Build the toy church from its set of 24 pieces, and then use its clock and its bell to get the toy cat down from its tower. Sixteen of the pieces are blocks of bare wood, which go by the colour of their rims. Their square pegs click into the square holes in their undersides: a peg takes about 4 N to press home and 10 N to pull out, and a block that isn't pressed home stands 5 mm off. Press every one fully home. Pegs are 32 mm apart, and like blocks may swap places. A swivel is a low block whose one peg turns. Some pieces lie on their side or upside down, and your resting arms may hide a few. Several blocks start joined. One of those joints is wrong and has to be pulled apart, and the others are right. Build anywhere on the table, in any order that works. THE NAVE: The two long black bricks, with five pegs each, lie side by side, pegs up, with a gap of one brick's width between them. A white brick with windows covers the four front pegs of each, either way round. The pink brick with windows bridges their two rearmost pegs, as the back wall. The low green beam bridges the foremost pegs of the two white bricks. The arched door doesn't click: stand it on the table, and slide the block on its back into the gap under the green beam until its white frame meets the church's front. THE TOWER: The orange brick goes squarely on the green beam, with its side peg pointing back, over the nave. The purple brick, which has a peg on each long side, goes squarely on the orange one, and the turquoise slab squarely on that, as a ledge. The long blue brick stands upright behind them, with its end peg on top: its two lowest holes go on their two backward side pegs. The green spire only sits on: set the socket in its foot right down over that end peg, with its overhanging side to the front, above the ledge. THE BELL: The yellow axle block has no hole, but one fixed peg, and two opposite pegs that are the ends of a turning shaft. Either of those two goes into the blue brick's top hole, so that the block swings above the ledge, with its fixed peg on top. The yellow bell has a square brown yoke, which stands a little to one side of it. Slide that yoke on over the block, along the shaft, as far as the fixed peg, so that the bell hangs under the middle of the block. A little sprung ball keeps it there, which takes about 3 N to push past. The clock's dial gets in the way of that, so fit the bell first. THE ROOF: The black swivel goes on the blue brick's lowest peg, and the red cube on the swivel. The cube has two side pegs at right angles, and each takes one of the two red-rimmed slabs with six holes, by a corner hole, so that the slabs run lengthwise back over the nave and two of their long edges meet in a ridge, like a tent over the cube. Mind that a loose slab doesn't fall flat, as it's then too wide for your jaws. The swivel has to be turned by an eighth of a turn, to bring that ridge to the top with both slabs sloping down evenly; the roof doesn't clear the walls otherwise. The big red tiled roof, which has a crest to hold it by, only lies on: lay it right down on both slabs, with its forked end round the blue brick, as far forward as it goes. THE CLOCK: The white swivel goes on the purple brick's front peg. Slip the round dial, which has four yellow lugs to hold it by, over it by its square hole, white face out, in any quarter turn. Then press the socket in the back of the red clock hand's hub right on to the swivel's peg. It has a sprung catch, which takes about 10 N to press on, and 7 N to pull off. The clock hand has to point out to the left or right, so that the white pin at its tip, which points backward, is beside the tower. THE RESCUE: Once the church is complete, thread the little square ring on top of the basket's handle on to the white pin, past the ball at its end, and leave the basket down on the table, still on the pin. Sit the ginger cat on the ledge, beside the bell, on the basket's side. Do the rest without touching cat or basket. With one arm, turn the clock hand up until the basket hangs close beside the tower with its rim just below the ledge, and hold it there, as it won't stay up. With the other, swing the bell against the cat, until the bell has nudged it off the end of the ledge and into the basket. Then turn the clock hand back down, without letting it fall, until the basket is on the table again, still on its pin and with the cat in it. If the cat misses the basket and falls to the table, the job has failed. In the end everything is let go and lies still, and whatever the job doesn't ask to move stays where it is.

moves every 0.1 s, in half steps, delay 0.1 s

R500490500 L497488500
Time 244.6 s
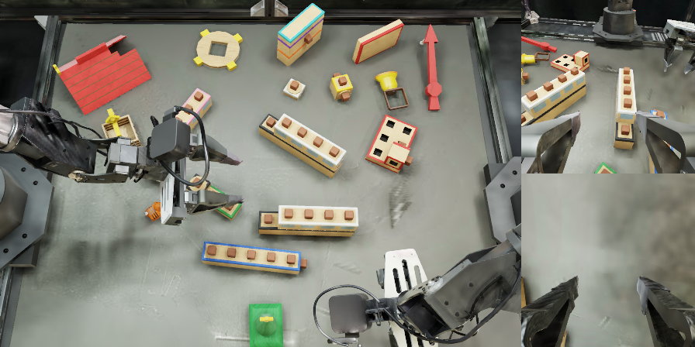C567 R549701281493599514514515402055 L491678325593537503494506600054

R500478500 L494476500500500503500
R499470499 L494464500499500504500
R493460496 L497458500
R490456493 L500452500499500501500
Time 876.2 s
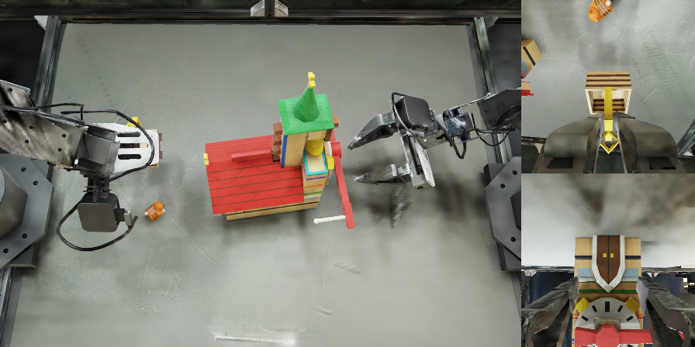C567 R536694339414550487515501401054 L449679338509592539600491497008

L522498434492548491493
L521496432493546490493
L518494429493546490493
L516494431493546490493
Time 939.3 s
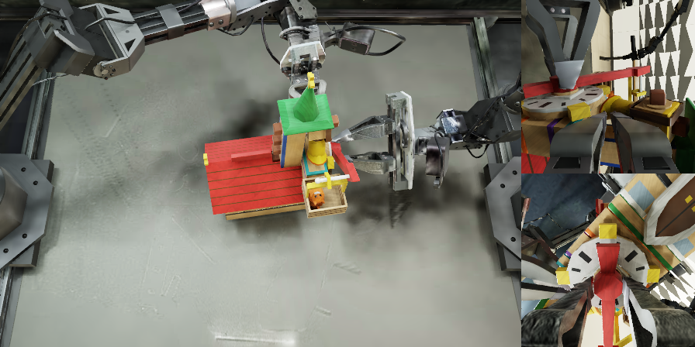C567 R526678337401500484512570430026 L518666337524526406503596528002

L500490494
L499492496
L497496497
L500498497
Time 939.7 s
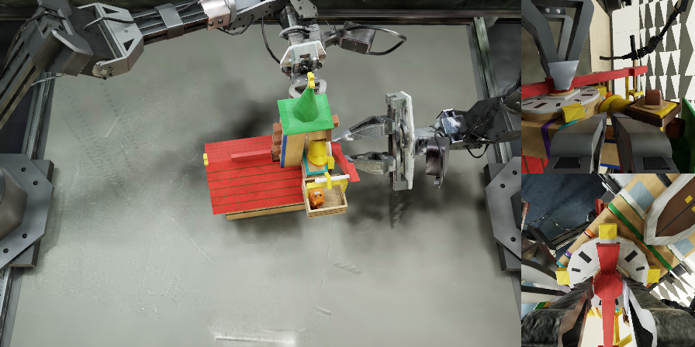C567 R526678337401500484512570430026 L518665336524526407504596528002

hold
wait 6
R500500500507500501490 L498500510
R500502500516500502490 L497500523
R500502500521500504490 L495502532
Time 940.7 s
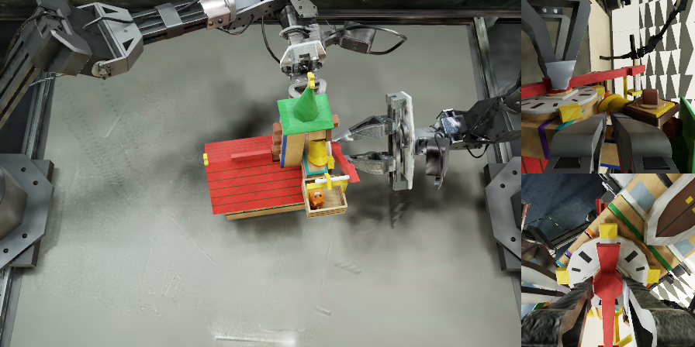C567 R526678337401500483511572431026 L518664336524527406505596528002

R500500500523500503490 L494508540
R500500500521500504490 L494510545
R500500500523502503490 L497514542
R501502499518500502490 L495518547
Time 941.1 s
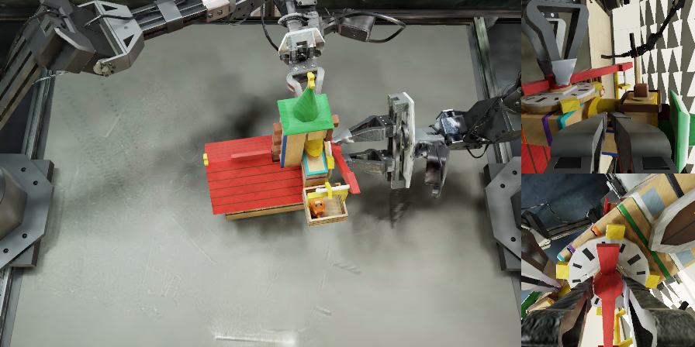C567 R526678337401500483510581442026 L517662340523527407506595529002

R503502500514502503490 L494518548496496504500
R501500499511500503490 L491518551497496503500
R501502499510500502490 L491516548
R501502499510500502490 L485514542
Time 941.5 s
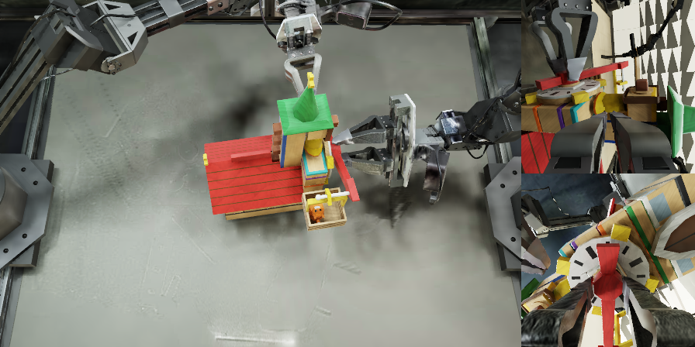C567 R526678337401500483508586450026 L516662346523527407507595529002

R501500499510500502490 L478510535497498506500
R501502499508500500490 L474504534497496506500
R501502499508500500490 L471500531
R501500499508500500490 L469492531
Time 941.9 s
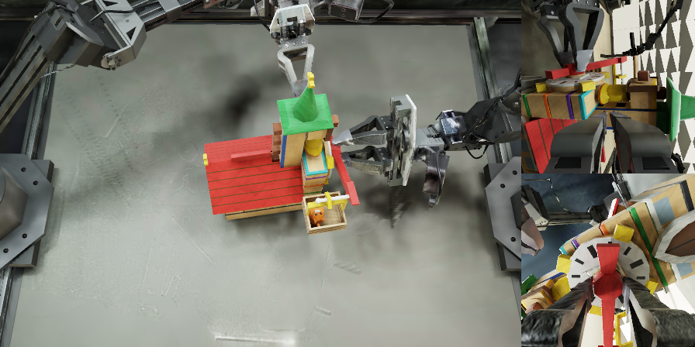C567 R526678337401500483507589455026 L514662350523526406505596528002

R501500499507500501490 L476492527
R501500499506502500490 L476492521
R501500499507502501490 L470490515
R501500499507500501490 L466486514
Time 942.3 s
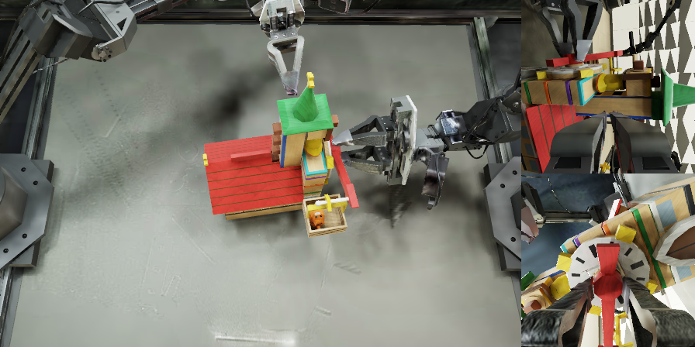C567 R526678337401500483507591459026 L510660352523526406504596528002

R503502500506500500490 L464486518
R503502500507500501490 L464486518
R503502497507500501490 L464488518
L472492514
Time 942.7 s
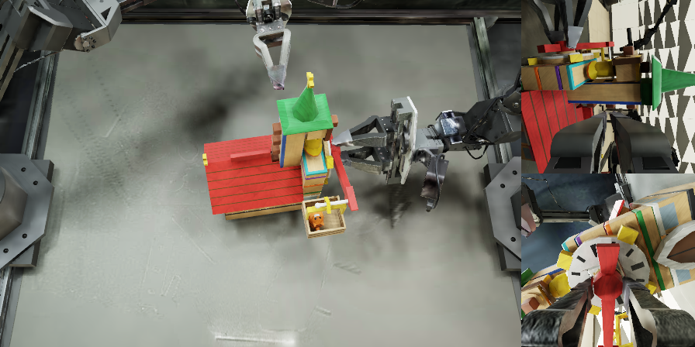C567 R526678337401500483506593463026 L505657353523527406504596528002

R501502499506500500490 L472494514
L469492514
R503502500507500501490 L466490517
R501500499507500501490 L466488517
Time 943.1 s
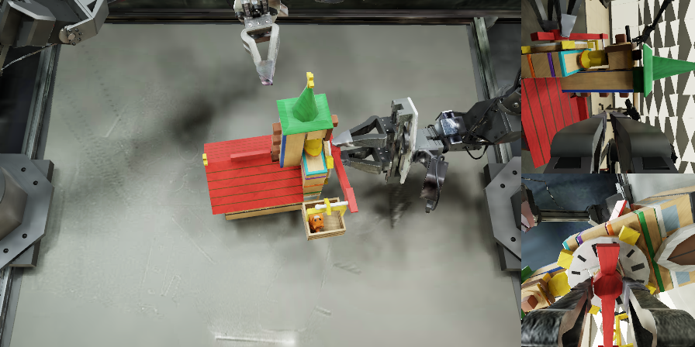C567 R526678337401500483506594466026 L500655353523527406505596528002

R501500499507500501490 L466490517
R503500500506502500490 L469492514
R503500500506500500490 L470494515
L480498514
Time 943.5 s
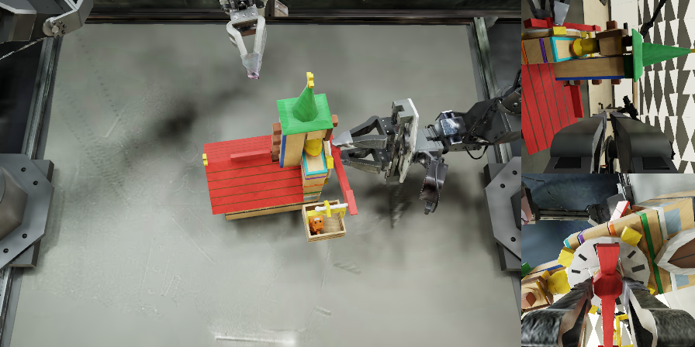C567 R526678337401500483505595469026 L496652353523527406505596529002

R501500499504500501490 L481500513
L479500512
R503502497503500500490 L479498512
R503500500503500500490 L479500515
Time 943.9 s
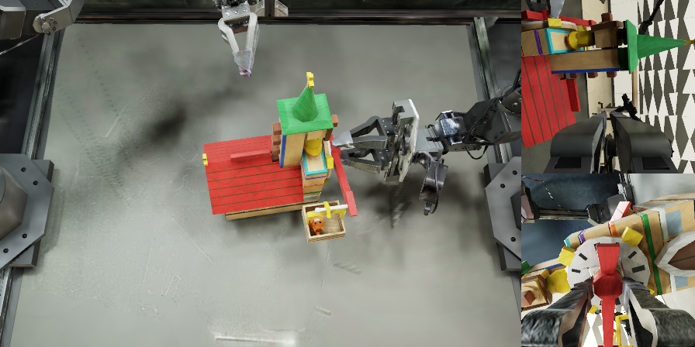C567 R526678337401500483505596472026 L493650353523527406505596529002

R503502500503500500490 L480500514
R503502500504502499490 L481502513
L484502513
R501500499503500500490 L483502514
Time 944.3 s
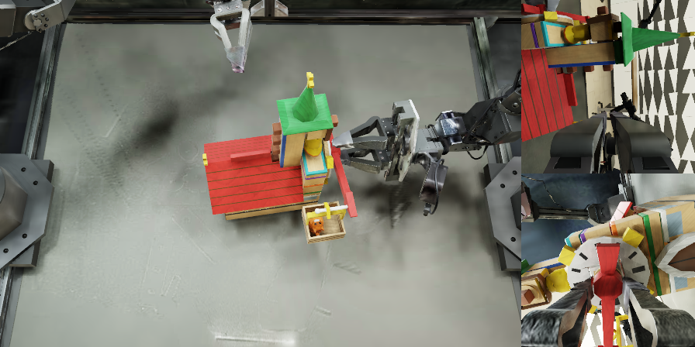C567 R526678337401500483504596473026 L491649354523527407505596529002

L484504513
R500500500504500501490 L483502514
L484504515
L484504515
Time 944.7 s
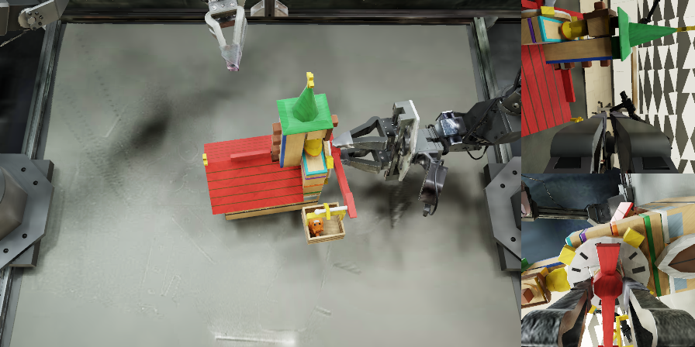C567 R526678337401500483504597475026 L489648354523527407505596529002

R501502499503500500490 L484504513
L484504513
L484502513
R500500500503500500490 L484504513
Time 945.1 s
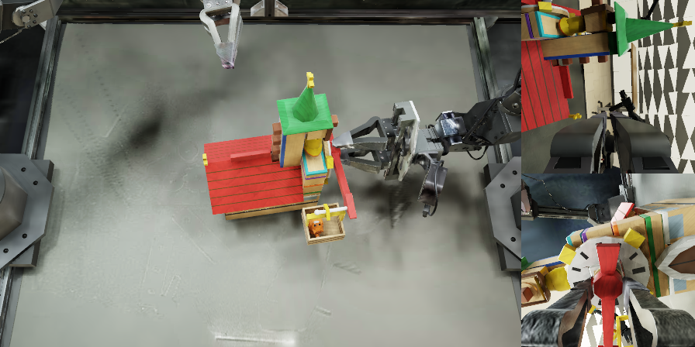C567 R526678337401500483504597476026 L487647354523527407505596529002

R500500500 L486506514
R500500500510500502490 L490506513
R501500499517500503490 L494508511
R501500499521500504490 L494510511
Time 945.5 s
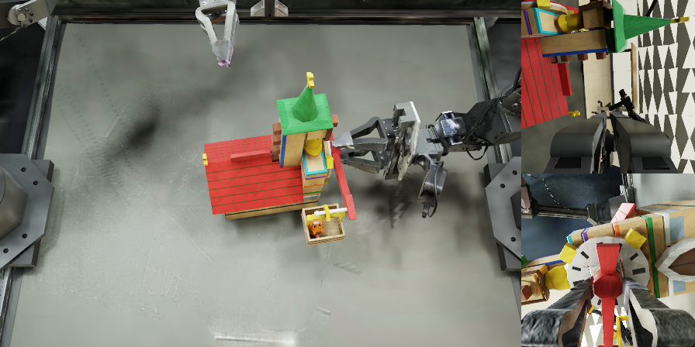C567 R526678337401500483503598480026 L486646354523527407505596529002

R500500500521500504490 L494510511
R500500500520500503490 L494510511
R500500500520500503490 L494508511
R500500500523500503490 L497506506
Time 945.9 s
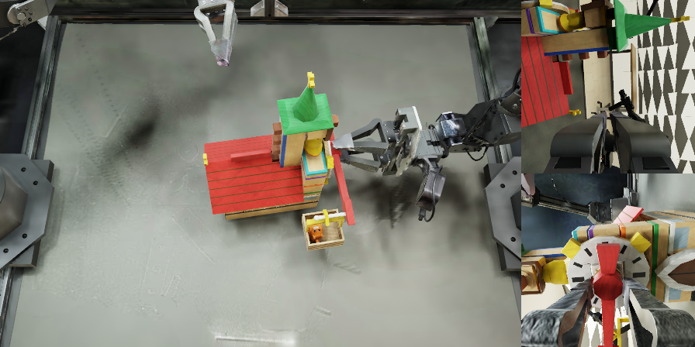C567 R526678337401500484501600494026 L486646355524527407504596529002

R500500500523500503490 L500506503
R500500500523500503490 L500506500
R500500500521500504490
R500500500521500504490
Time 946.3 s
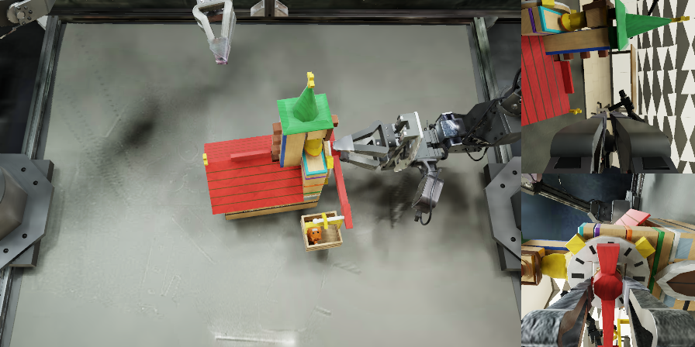C567 R526678337401500484499600508026 L485646355524527407504596528002

R500500500521500504490
R500500500521500504490
R501500499521500504490
R500500500521500504490
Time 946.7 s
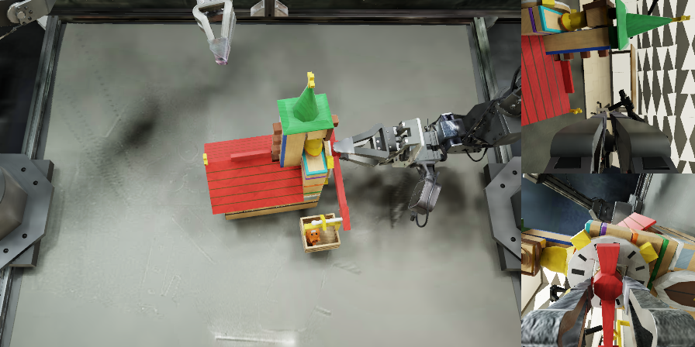C567 R526678337401499484496598522026 L485647355524526407504596528002

R500500500521500502490
R500500500518500502490
R500498500514500503490
R501498499511500503490
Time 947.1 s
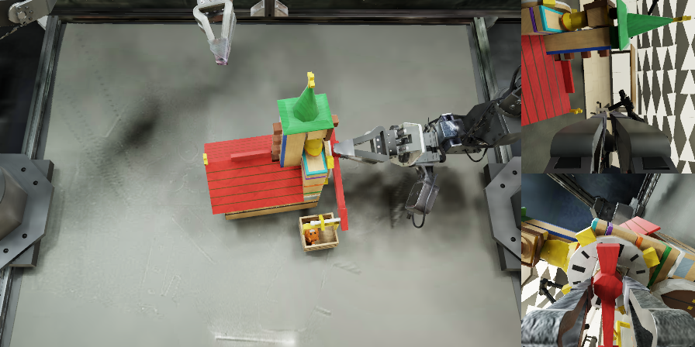C567 R526678337401500484494594533026 L485647356524526407504596528002

R501500499510500502490
R500498500510500502490
R500500500510500502490
R500500500510500502490
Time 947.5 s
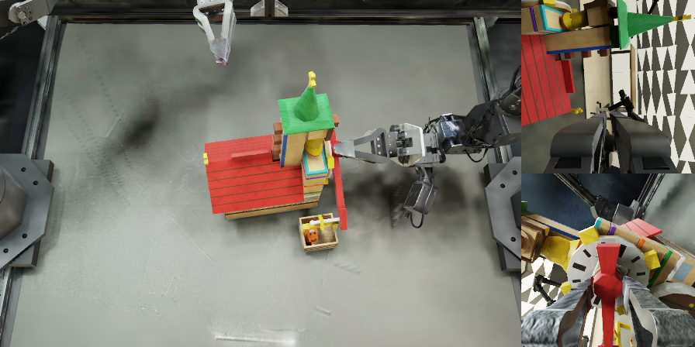C567 R526678337401500484493592539026 L485647356524526407504596528002

R500500500510500502490
R500500500510500502490
R499498499510498502490
R500498500507500501490
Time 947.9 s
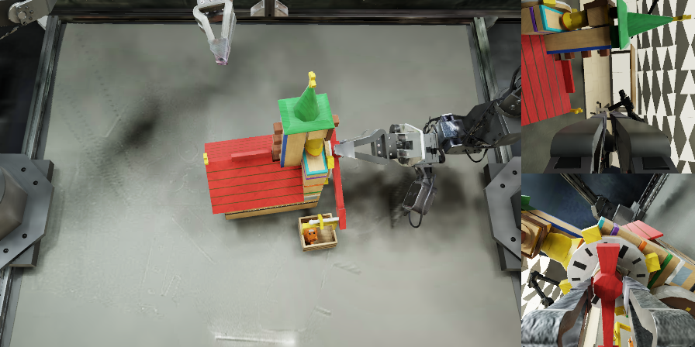C567 R526678337401500484493589544026 L485647356524526407504596528002

hold
hold
hold
hold
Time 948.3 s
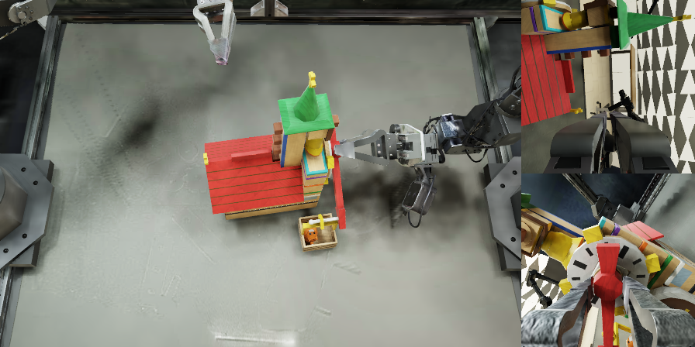C567 R526678337401500484492589546026 L485647356524526407504596528002

R500500500503500500490
R499500499506498500490
R500498500504500501517
R501500499503500500517
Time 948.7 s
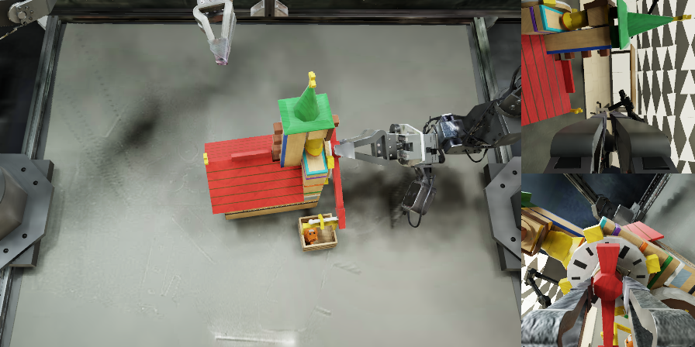C567 R526678337401500484492588547027 L485647356524526407504596528002

R499498499501500501514
R497496503
R497496500
R499496501
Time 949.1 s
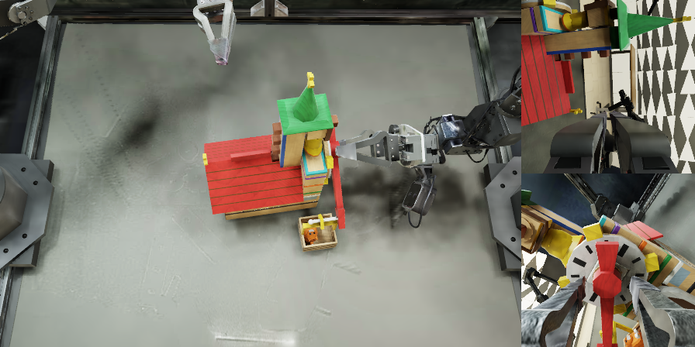C567 R526678337401500484492587548041 L485647356524526407504596528002

hold
R510500502
R523500503
R531494506
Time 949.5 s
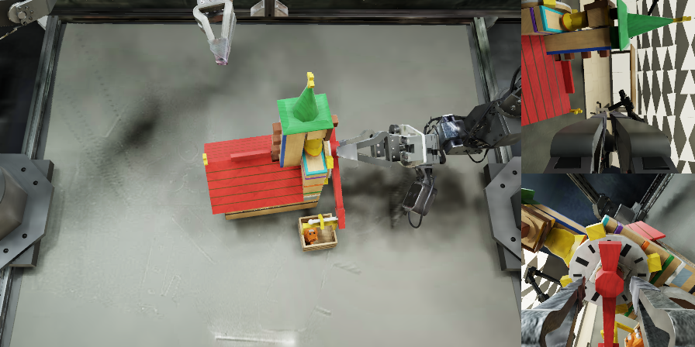C567 R527678337401500483491587548041 L485647356524526407504596528002

R534490509
R531484506
R524478505
R520472503
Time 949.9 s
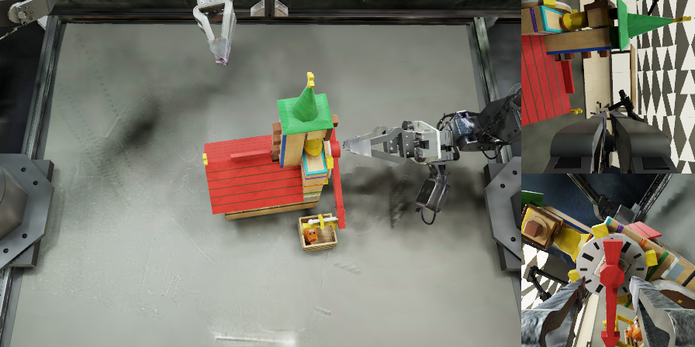C567 R532676338401500484492587549041 L485647356524526407504596528002

R520470503
R520472503
R516476504
R513476504
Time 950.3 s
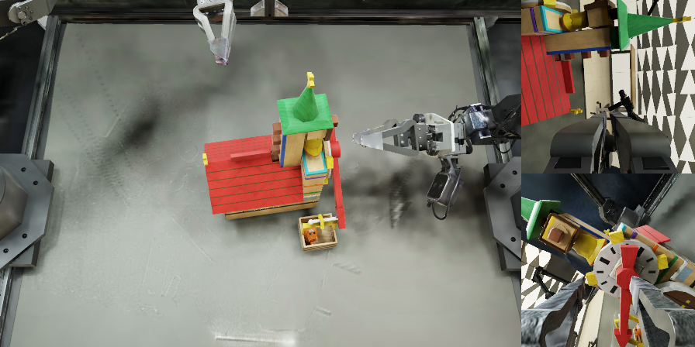C567 R535671339401499483491587548041 L485647356524526407504596528002

R513474504
R513472504
R514472506
R514470506
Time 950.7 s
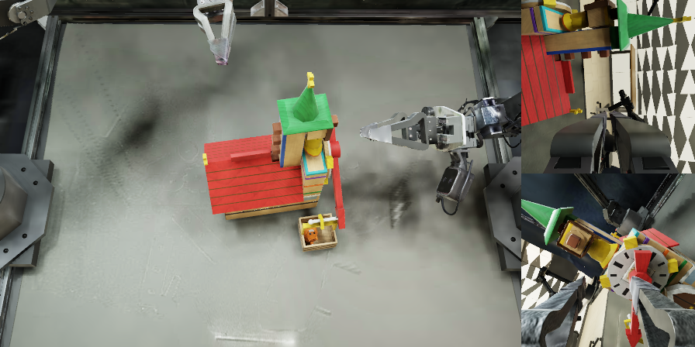C567 R537666339401499483491587548041 L485647356524526407504596528002

R510482504
R504492504
R501500504
R500502506
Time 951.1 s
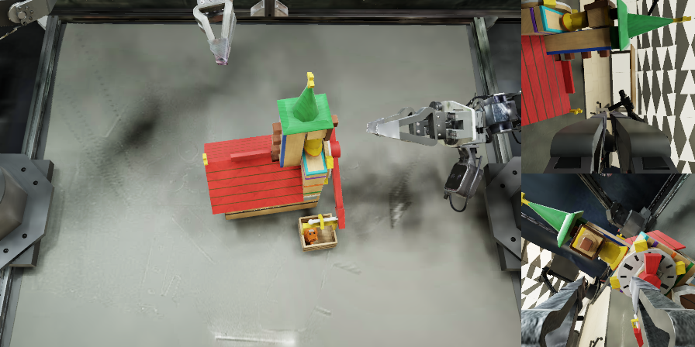C567 R538663338401499483491587549041 L485647356524526407504596528002

R500502506
R500502506
R501502504
R501502504
hold
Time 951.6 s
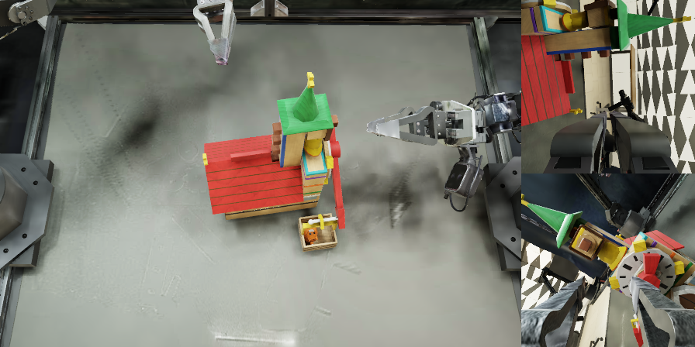C567 R538663339401500483491587548041 L485647356524526407504596528002

hold
hold
hold
hold
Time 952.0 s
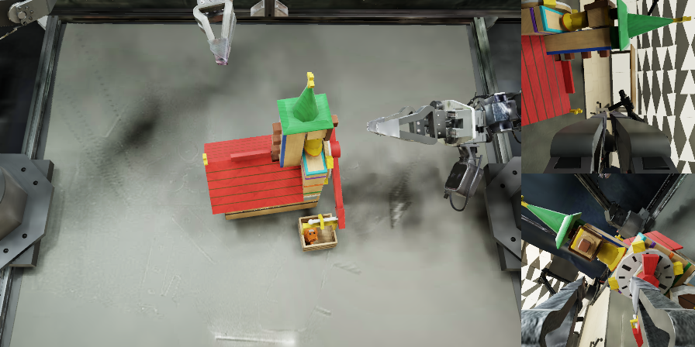C567 R538663339401500484492587548041 L485647356524526407504596528002

hold
hold
hold
hold
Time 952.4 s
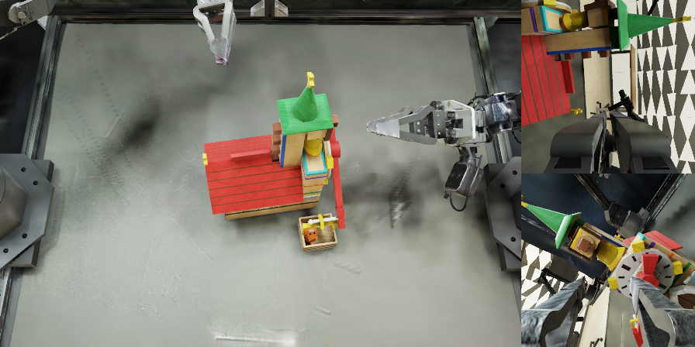C567 R538663339401500484492587548041 L485647356524526407504596528002

hold
hold
hold
hold
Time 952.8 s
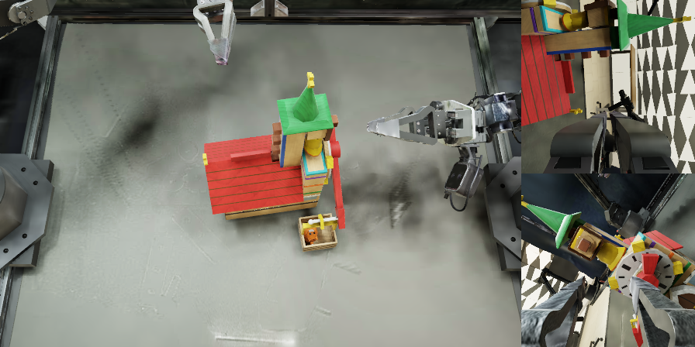C567 R538663339401500483492587548041 L485647356524526407504596528002

done
